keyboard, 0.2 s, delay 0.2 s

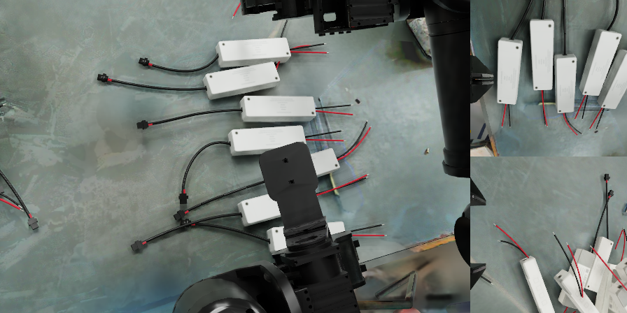R 251 633 434, -14 91 40, 96 2 29, 61. L 309 638 109, 40 86 32, 84 -48 24, 0. Camera 713, 29 91 31, 95 -31 0

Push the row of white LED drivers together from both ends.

R> d1 f6 k1 l1 x1 L> d7 f3 s3 k1 l1
